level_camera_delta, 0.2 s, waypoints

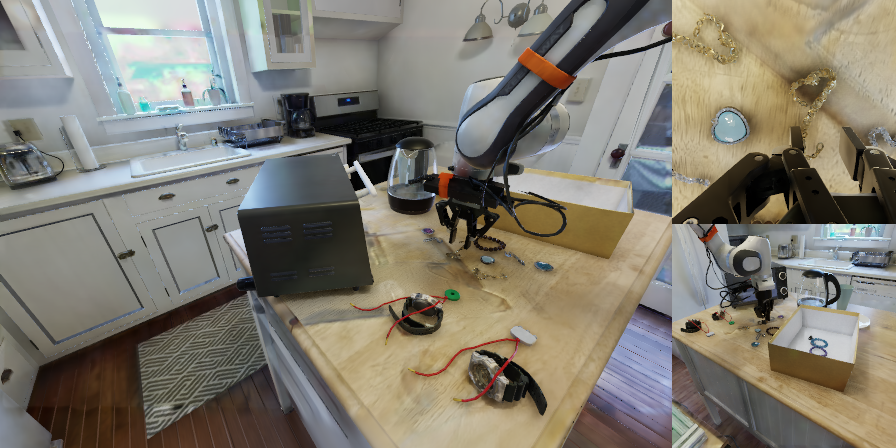R 282 356 557, 0 100 1, -70 0 72, 33. Camera 382, -3 47 88, 100 6 0

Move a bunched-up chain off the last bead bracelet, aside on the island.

R500498498500500501499
